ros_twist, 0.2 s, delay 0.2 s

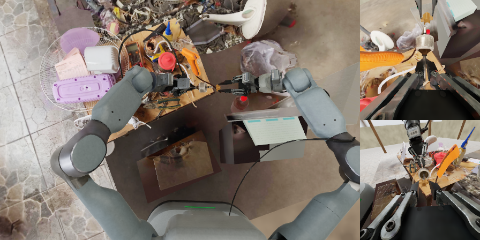R 591 -60 99, 3 91 -42, 100 -3 -1, 28. L 598 53 61, 15 -71 -69, -98 -4 -17, 7. Camera 278 107 1055, 17 0 -99, 2 -100 0

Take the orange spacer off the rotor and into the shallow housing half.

right_twist: {linear: {x: -0.002, y: -0.001, z: -0.001}, angular: {x: 0.00, y: 0.00, z: 0.00}}
right_gripper: {position: 0.000}
left_twist: {linear: {x: -0.002, y: -0.001, z: -0.001}, angular: {x: 0.01, y: 0.01, z: -0.01}}
left_gripper: {position: 0.000}
